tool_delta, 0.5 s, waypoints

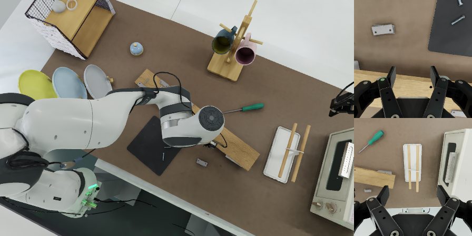R 490 598 148, 2 100 -7, 91 -5 -41, 88. L 88 887 133, -1 100 -2, -86 0 51, 63. Camera 979, 0 97 25, 100 0 0

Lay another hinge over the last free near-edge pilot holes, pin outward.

L560437540500498488499
